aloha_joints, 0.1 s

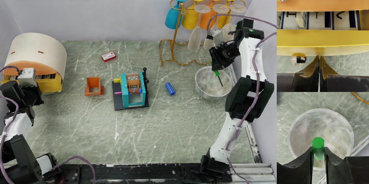R joints -15 117 115 -72 -24 -53, 429 -376 178, 35 34 -87, 66 -75 -2, 16. L joints 24 69 29 9 19 11, 331 399 118, 88 3 -46, 4 -100 1, 0. Camera -180 3 960, 52 -4 -85, -2 -100 3
[0.424, 1.203, 0.512, 0.162, 0.334, 0.197, 0.00, -0.259, 2.049, 2.004, -1.257, -0.421, -0.923, 0.18]

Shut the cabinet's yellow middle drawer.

[0.381, 1.305, 0.536, 0.375, 0.311, 0.139, 0.00, -0.256, 2.048, 2.008, -1.260, -0.416, -0.920, 0.00]
